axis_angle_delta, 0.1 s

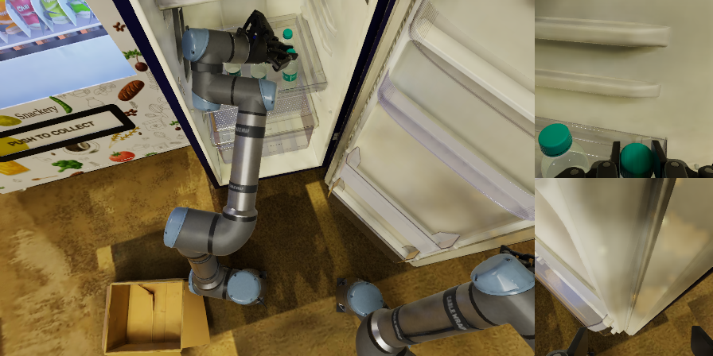R 142 -443 726, 49 -1 -87, -1 -100 0, 88. L 673 100 680, 39 -75 -54, -87 -48 4, 30. Camera 31 78 1490, 30 7 -95, 9 -100 -5

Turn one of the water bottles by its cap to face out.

left position: 0.0 0.0 0.3; gripper: 1.8
